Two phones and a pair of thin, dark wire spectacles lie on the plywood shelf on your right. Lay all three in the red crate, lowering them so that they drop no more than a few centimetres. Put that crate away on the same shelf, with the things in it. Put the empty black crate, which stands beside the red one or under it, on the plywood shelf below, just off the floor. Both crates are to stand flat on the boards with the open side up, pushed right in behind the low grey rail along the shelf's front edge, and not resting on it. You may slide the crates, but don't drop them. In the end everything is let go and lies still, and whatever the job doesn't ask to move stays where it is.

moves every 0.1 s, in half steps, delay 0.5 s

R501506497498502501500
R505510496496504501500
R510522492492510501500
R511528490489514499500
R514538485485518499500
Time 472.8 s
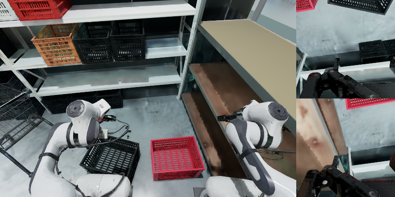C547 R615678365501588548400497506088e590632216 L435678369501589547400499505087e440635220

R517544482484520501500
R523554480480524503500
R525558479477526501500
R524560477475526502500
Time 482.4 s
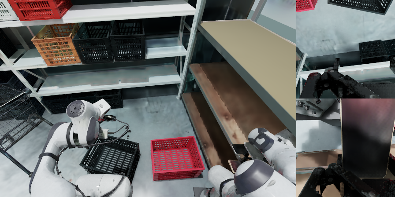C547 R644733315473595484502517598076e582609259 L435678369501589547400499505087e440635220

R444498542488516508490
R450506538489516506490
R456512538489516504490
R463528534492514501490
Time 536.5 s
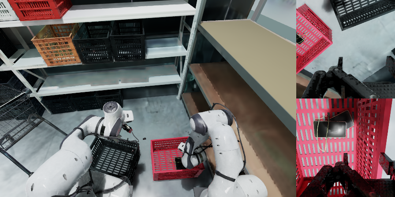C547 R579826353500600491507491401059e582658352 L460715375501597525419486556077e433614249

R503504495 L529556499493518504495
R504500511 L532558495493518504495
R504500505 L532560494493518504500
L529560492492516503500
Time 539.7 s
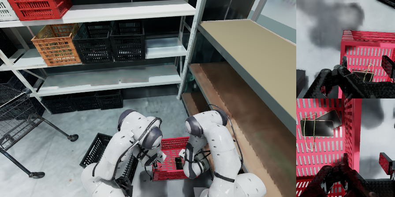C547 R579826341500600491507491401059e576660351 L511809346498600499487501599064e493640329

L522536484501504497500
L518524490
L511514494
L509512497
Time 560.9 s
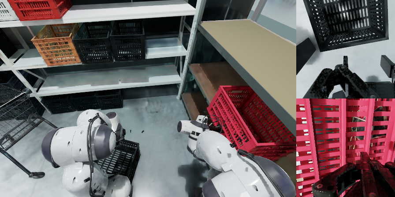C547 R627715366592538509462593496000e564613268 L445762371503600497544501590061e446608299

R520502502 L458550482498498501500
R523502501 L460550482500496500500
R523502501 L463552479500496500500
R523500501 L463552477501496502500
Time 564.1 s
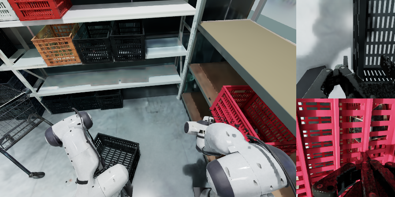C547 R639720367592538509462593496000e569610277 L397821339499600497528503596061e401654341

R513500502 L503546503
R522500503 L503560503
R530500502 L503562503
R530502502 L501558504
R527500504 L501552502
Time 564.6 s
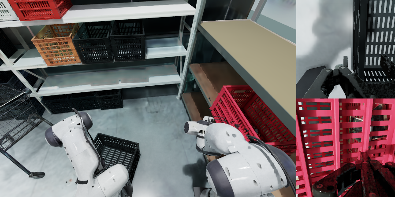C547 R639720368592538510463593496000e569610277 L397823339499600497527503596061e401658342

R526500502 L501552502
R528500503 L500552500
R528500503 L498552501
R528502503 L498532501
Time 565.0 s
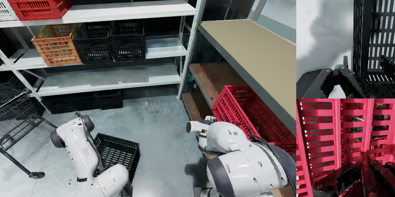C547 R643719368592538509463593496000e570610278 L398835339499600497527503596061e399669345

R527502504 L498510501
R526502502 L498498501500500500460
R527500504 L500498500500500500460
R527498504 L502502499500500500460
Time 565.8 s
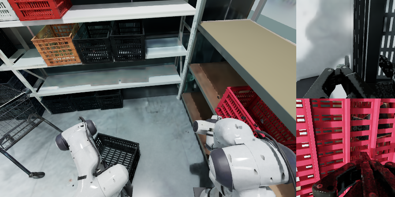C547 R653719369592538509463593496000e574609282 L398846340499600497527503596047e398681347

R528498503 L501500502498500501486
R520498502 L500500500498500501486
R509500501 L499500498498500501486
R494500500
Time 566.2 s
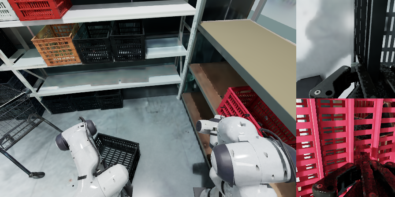C547 R659719370592538509462593496000e576609284 L398846339499600497527503596014e398681347

R487500498
R476498498
R470494493
R461486496499500503500
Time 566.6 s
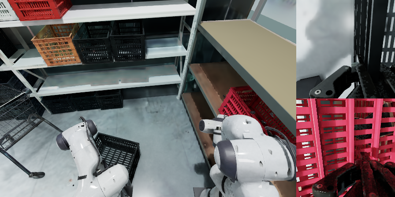C547 R662719370592538509462593496000e578608285 L398846340499600497527503596015e398681348

R457482498498502507500
R452472501499502515500
R452466501498500520500
R451454506498500524500
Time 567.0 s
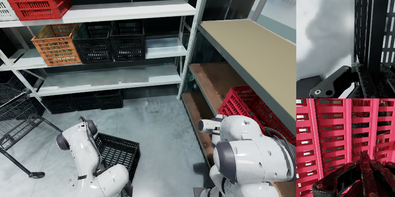C547 R658718370592538510462593496000e576609283 L398846340499600497527503596015e399681348

R454452507495500529500
R458446514494500534500
R465440514497500535500
R475460506497500522500
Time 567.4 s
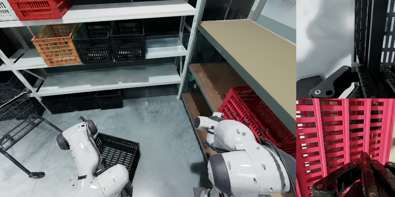C547 R649713371588546509454589496000e571610274 L398846340499600497527504596015e399681348

R473460509497500522500
R468458513498502530500
R475456513498500526500
R475460508497500522500
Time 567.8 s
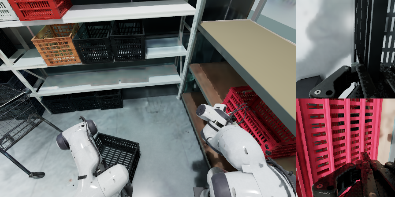C547 R641703373578562507438578494000e569611263 L398846340499600497527504596015e399681348

R472470510497500522500
R473456513498500524500
R484472510498500513500
R485488505499498511500
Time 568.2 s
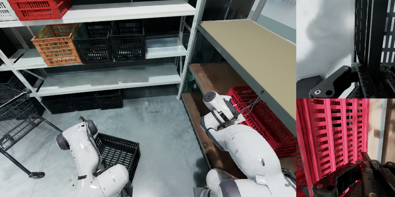C547 R636692376564577505423564493000e574611258 L398846340499600496527504596015e399681348

R485484505499498511500
R485476507500500513500
R487480506499500511500
R487488506499498509500
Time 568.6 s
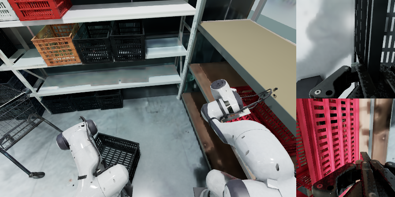C547 R632687377553584504416554493000e577610257 L398846339499600496527504596015e399681348

R489486506501500508500
R489486506501500508500
R491486505499498509500
R491490503500498506500
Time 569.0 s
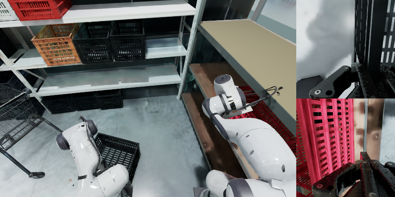C547 R629683378546589503412546492000e578610258 L398846339499600496527504596015e399681348

R492494503
R496498501
hold
hold
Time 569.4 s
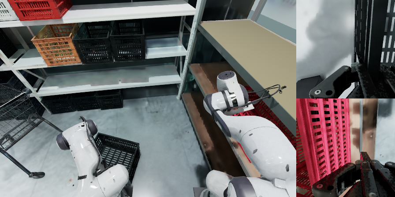C547 R628681379542591503410542492000e579609259 L398846339499600496527504596015e399681348

hold
hold
hold
hold
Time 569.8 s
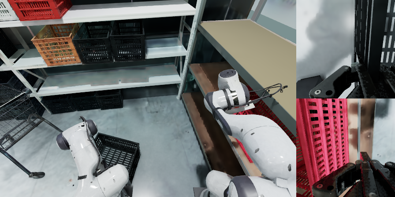C547 R627680379541591503409541492000e580609259 L398846339499600496527504596015e399681348

L501494502
L501488502
L501470504502500499490
L500458506504502499490
L502446512
L503442520506500498490
L505436534508500497490
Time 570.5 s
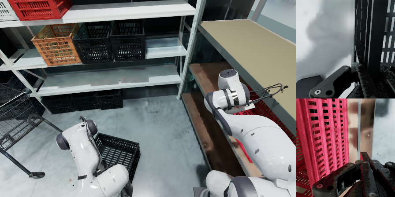C547 R627680379540591503409540492000e580609259 L398846339499600496527504596014e399679348

L506432544510500499490
L503456533508500499490
L502482518
L501500508
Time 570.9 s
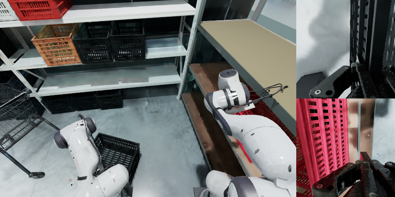C547 R627680379540591503409540492000e580609259 L398839339500600496527504596015e399673347

L499496515
L494490521507502502490
L494490521507502502490
L499494511
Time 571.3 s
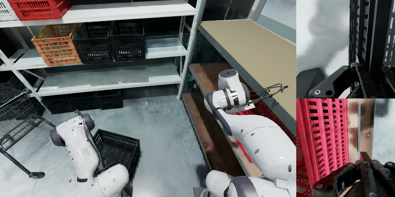C547 R627680379540591503409540492000e580609259 L399829343501600498527502596015e401663345

hold
hold
L497498505
L499498504
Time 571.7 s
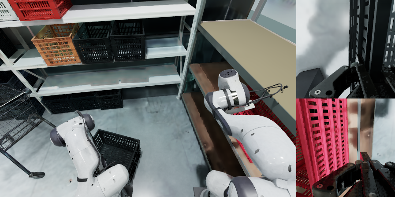C547 R627680379540591503409540492000e580609259 L399829344500600500527500596015e401663345

hold
hold
hold
hold
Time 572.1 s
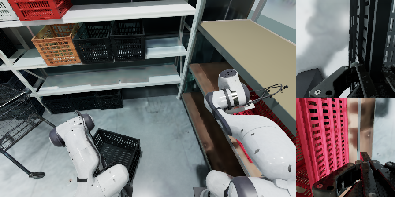C547 R627680379540591503409540492000e580609259 L399829344500600500527500596015e400663345

hold
L503498501
L506496504
L513494508500502500490
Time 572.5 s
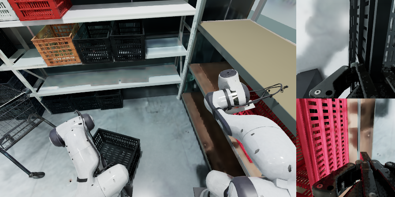C547 R627680379540591503409540492000e580609259 L399829344500600500527500596015e401663345

L521492512500504500490
L529488516498506501490
L532486519
L535482524498506501490
L538480525500508500490
L545478527500508500490
L549476528500508500490
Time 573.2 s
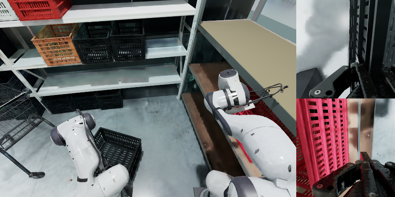C547 R627680379540591503409540492000e580609259 L403827347501600501530499595015e404661346

L553474531499510503490
L553474533499510503490
L553476531498508501490
L551476531500508500490
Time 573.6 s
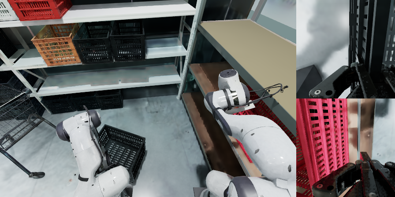C547 R627680379540591503409540492000e580609259 L411823352501600500536499593015e413656349

L549476528500508500490
L551478527501508502490
L558480523500510500490
L558482523500510500490
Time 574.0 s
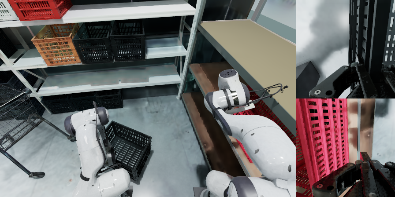C547 R627680379540591503409540492000e580609259 L423818359500600500543500590015e424650351

L556484517500508500490
L558484514501508502490
L563486512501508502490
L565488510500508500490
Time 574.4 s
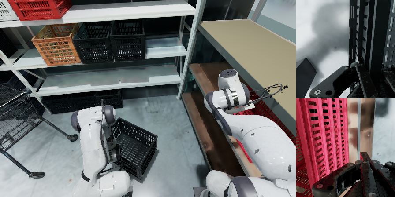C547 R627680379540591503409540492000e580609259 L434813364501600500550499587015e434645351

L564490508500508500490
L561492507502510499490
L565492505503510501490
L570492506502508499490
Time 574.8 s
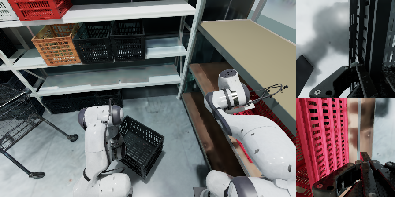C547 R627680379540591503409540492000e580609259 L447810367501600501556499583015e445642350

L568490507500508500490
L566490507500508500490
L566490507501508502490
L568492507503508501490
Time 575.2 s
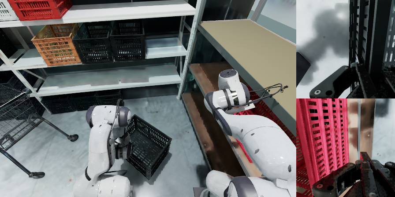C547 R627680379540591503409540492000e580609259 L460808367501600501563498578015e455640348

L566492507502510499490
L564490508502508499490
L565490510502508499490
L570490508502508499490
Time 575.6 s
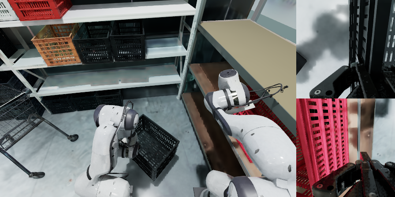C547 R627680379540591503409540492000e580609259 L474806367502600501568498573015e464638345

L570492508500510500490
L566492507501508502490
L566492507503508501490
L570492506502508499490
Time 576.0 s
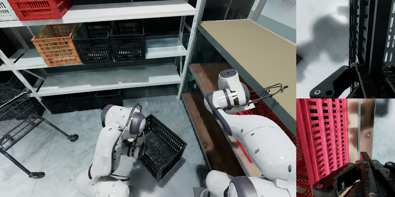C547 R627680379540591503409540492000e580609259 L488805368503600502574497567015e473637341

L570494506502508499490
L568494507500508500490
L570496506502508499490
L571498504500510500490
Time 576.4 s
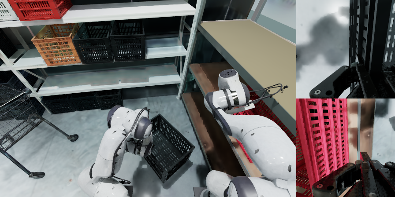C547 R627680379540591503409540492000e580609259 L502803368503600502579497561015e480637336

L568500502501508502490
L571500504501508502490
L573498503502508499490
L573500503502510499490
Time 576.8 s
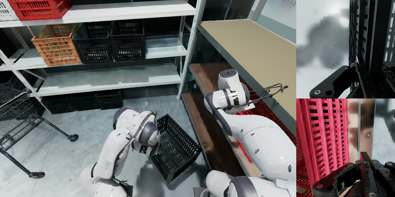C547 R627680379540591503409540492000e580609259 L516802367504600502583496555015e487637332

L568500502502508499490
L572500501500508500490
L575500502500508500490
L573500503500510500490
